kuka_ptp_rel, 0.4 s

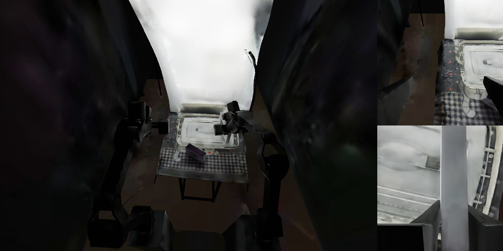R joints 13 121 99 -46 1 2, 486 -141 91, 38 8 -92, 19 -98 -1, 16. L joints 0 70 75 -43 0 0, 356 250 294, 78 1 -63, 1 -100 0, 86. Camera -116 48 833, 66 4 -75, 5 -100 -1

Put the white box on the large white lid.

R: PTP_REL {A1 -0.10, A2 0.48, A3 -0.93, A4 1.39, A5 -0.04, A6 -0.09}
R: GRIP(0.0)
